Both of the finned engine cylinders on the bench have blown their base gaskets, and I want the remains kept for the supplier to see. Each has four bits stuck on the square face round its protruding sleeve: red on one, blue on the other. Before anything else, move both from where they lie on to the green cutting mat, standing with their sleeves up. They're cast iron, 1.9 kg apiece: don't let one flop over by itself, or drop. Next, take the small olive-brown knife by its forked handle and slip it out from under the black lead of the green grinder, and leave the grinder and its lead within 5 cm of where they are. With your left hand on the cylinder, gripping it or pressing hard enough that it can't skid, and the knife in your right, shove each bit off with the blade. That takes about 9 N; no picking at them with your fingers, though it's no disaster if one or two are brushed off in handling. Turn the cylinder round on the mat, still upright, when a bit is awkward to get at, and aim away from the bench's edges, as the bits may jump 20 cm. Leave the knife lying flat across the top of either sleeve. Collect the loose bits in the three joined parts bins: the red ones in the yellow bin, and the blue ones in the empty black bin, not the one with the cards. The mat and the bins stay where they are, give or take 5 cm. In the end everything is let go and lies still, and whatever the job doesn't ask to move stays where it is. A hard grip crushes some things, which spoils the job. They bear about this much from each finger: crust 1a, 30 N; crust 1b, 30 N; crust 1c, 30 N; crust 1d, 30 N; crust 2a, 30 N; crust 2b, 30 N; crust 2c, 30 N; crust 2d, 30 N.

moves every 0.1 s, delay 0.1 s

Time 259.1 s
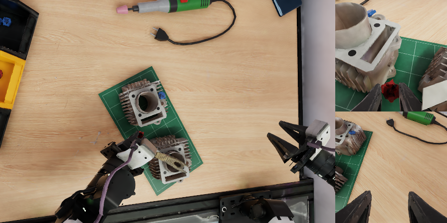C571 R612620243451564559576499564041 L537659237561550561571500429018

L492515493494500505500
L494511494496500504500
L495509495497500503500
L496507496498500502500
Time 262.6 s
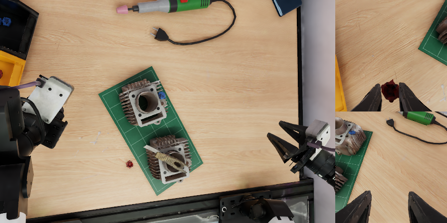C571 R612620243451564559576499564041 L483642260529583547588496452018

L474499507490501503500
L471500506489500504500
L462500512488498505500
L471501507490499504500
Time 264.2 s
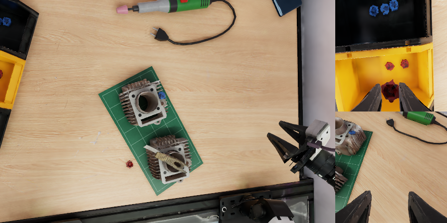C571 R612620243451564559576499564041 L442643282508596525595500468018

L487537490490500501500
L499543485492501500500
L501536489495502499500
L499530496497502500500
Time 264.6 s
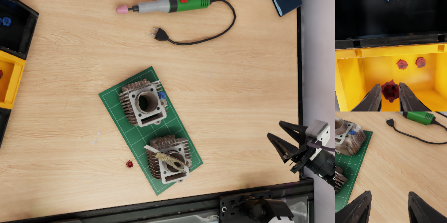C571 R612620243451564559576499564041 L439653279507598518595498470018

L498526499
L499528498498502500500
L500529495496502499500
L500525495496502499500
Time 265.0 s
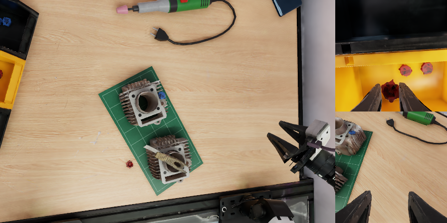C571 R612620243451564559576499564041 L439659280507598519595500470018

L500520495497502499500
L501518493497502499500
L501518492496502499500
L501517493496502499500
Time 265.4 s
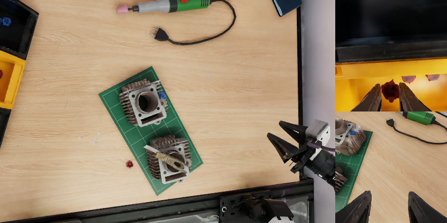C571 R612620243451564559576499564041 L439663280506598520595500470018

L501517493496502499500
L501515492496502499514
L502513491495502499510
L502510492495502499511
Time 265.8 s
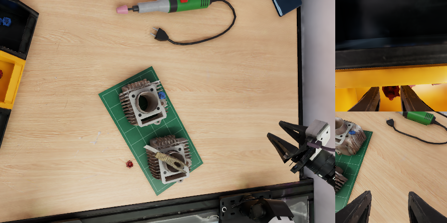C571 R612620243451564559576499564041 L439664281506598521595501470030

L502509492495501499500
L502509491495502499500
L502509492495502499500
L502508492496502498500
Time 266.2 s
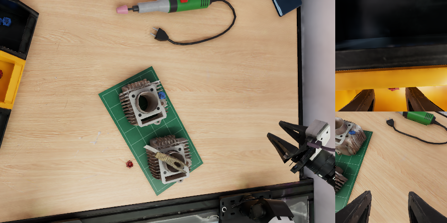C571 R612620243451564559576499564041 L438665281506598520595500469032

L502506492496501498500
L502502494
L501500495
L501499497
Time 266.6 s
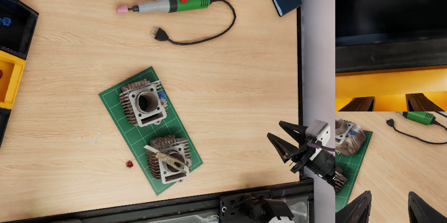C571 R612620243451564559576499564041 L439667279507598517595498468032

hold
hold
hold
L500499502
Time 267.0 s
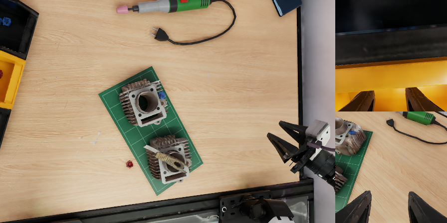C571 R612620243451564559576499564041 L439667278508598516595498468032

L500499502
L500499502
L500499502
L500499502
L500499502
L500479502
L500460502
L502442500
L506431497
L519441485501500501506
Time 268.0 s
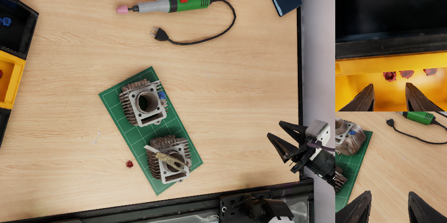C571 R612620243451564559576499564041 L439658280508598516595498468032

L531452475501501500506
L539464469
L535478475
L536486477
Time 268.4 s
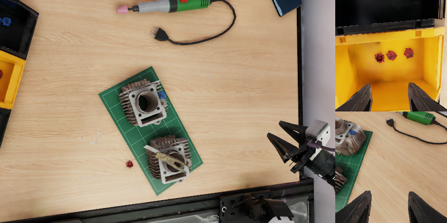C571 R612620243451564559576499564041 L446646273508598517594498467038

L535489478501500500500
L540490472
L532486482503500502500
L531485485505500502505
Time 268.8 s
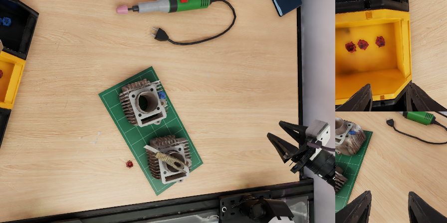C571 R612620243451564559576499564041 L457645264510599513594495466038

L531489484505500502505
L537495476503500502500
L530494483503500502500
L529492485504499503500
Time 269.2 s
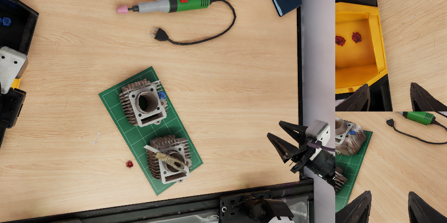C571 R612620243451564559576499564041 L468643258511598514593495464042

L528494484504498503500
L534497476503499503500
L527496482504499502500
L526495483505498502500
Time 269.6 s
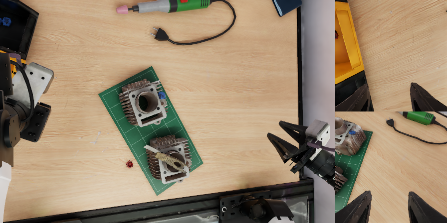C571 R612620243451564559576499564041 L478643252511598514592495462042

L527497483504497502500
L534499478503498503500
L528497483503499502500
L525497483504498502500
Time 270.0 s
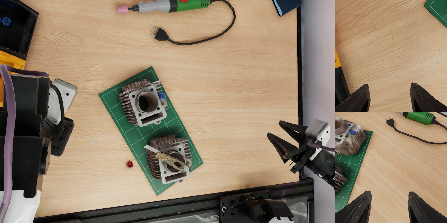C571 R612620243451564559576499564041 L488642246511598515592495461042

L525498482504497502500
L532499476504497503500
L527498482504498502500
L525498483504497502500
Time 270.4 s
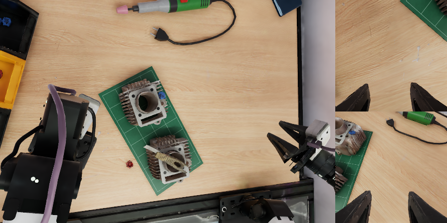C571 R612620243451564559576499564041 L498642239511598515591496459042

L525499483504496502500
L531500478503497502500
L526499482504497501500
L524499483504496501500
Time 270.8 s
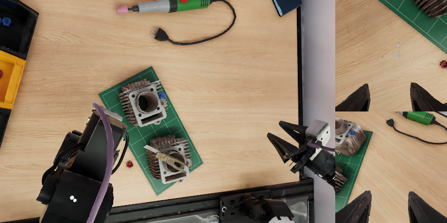C571 R612620243451564559576499564041 L508642232512598515590496457042

L524500482504495502500
L532500478504497502500
L524499483504497501500
L523500484504495501500
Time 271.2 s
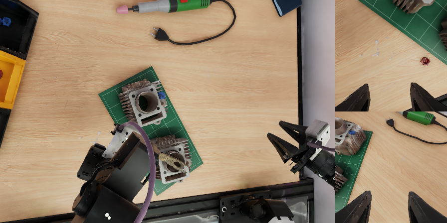C571 R612620243451564559576499564041 L518642225511598515590496456042

L524500484504495501500
L532501479505496501500
L526500485504497501500
L523511491505495501500
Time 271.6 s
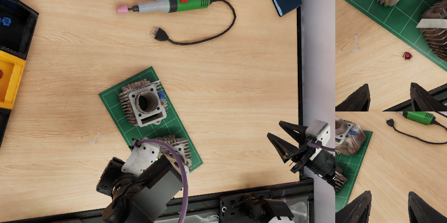C571 R612620243451564559576499564041 L526643217510599514589497455042

L522519496506495500500
L524526495507496499500
L518523495506497499500
L510523501505496499500
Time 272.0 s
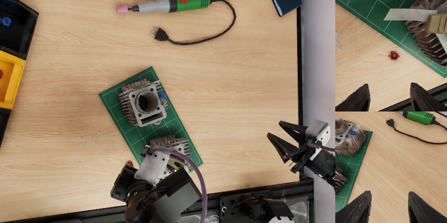C571 R612620243451564559576499564041 L531650214509599514590498457042

L506520507506496498500
L504522507506498499500
L503521506505499500500
L504517506505499500500
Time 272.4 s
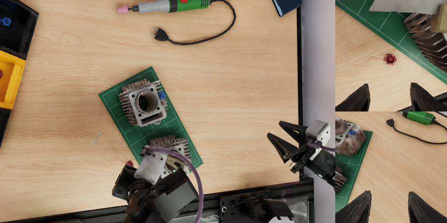C571 R612620243451564559576499564041 L532656214509598515591498459042

L504514506506499499500
L502512505505499499500
L501512504505499500500
L502511505505499500500
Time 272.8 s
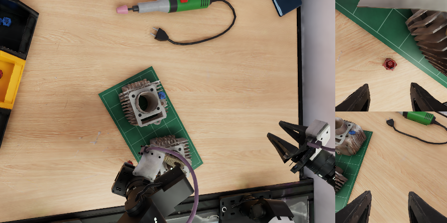C571 R612620243451564559576499564041 L532659214510598515591497459042

L502512504505499500500
L501510504505500501500
L501506504505500501500
L501503504505500501500
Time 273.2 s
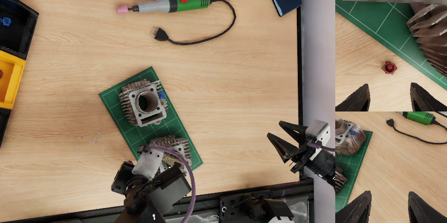C571 R612620243451564559576499564041 L533662215510598516591497459042

L500502503505500501500
L500502503504500501500
L500502503504500501500
L500502502504500501500
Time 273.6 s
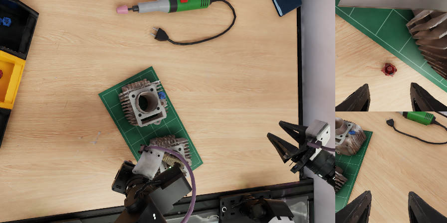C571 R612620243451564559576499564041 L533662215510598517591498459042

L499502501
hold
hold
hold
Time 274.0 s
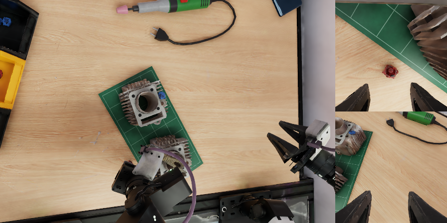C571 R612620243451564559576499564041 L533662215509598520591500459042

hold
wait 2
L500508500
L500514500499500499500
L500519500
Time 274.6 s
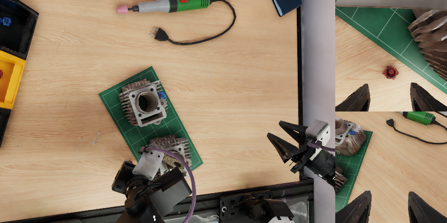C571 R612620243451564559576499564041 L532664215509598520591500459042

L501518501
L504514502
L505510503
L504509502499500498495
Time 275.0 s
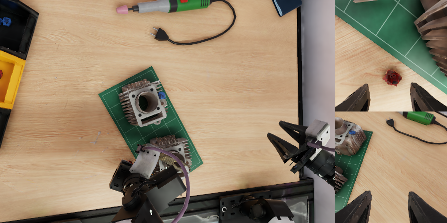C571 R612620243451564559576499564041 L532669215508598520591500459042

L503509502499500499495
L502510502498500499494
L502510501
L501507501
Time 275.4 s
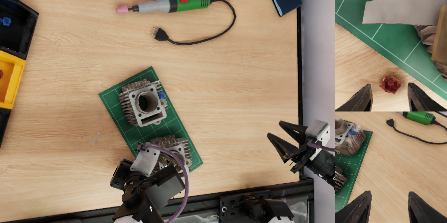C571 R612620243451564559576499564041 L533671216509598520591500459036

L501504500
L502501501499501498495
L501501501499501499495
L500501500498500499494
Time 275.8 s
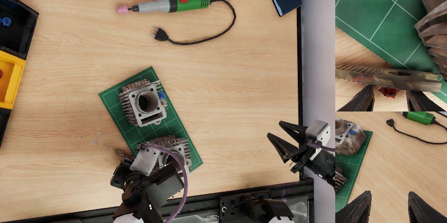C571 R612620243451564559576499564041 L533672216509598520591500459031

L500501500498500499494
L500501500499500499494
L500501500499501500494
L500501500499501500494
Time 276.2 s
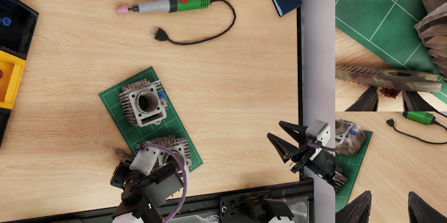C571 R612620243451564559576499564041 L533672216510598519591499459024

L500500500500501500494
L500500500500500500494
L499500500500500500495
L500500500500500500495
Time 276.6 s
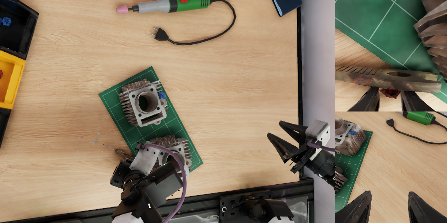C571 R612620243451564559576499564041 L533672216510598519591499459022

L500500500500500500507
hold
hold
hold
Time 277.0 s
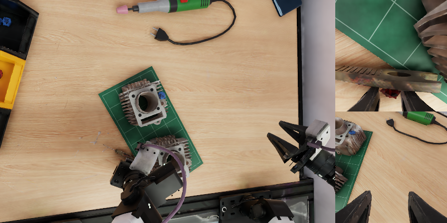C571 R612620243451564559576499564041 L533672216510598519591499459022

L498480498
L497459496
L497436496
L502417498
L493415504
